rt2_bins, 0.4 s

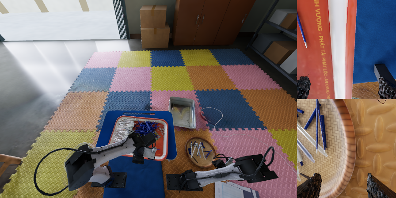R 126 -533 -163, 42 14 -89, -70 -58 -42, 52. L 133 42 60, -1 1 -100, -100 9 1, 76. Camera -51 -34 862, 63 4 -77, 3 -100 -2

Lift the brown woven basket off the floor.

0 138 127 105 129 128 127 116 130 128 110 128 128 128 50
